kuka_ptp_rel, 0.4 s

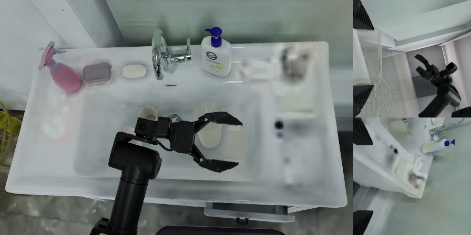R joints 24 -21 -72 -152 -1 69 96, 282 -428 215, 72 38 -57, 48 -88 2, 108. L joints -8 11 -11 -106 9 4 -83, 346 -52 159, -11 -99 -2, -96 11 -24, 90. Camera 153 5 866, 35 14 -93, 5 -99 -14

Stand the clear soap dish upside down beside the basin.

R: PTP_REL {A1 -2.92, A2 3.02, A3 16.99, A4 7.72, A5 -0.29, A6 -17.38, A7 -3.00}
L: GRIP(77.0)
